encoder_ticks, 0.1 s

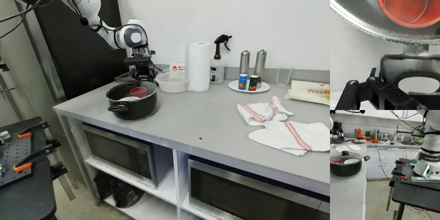R joints 5 55 12 -75 -15 128 -18, 716 173 83, -1 -1 -100, -63 78 0, 81. Camera 265 -669 390, 50 74 -45, 80 -60 -8
2101,2671,2187,1194,1879,3508,1846,81

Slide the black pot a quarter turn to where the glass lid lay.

2109,2688,2191,1244,1886,3480,1847,41
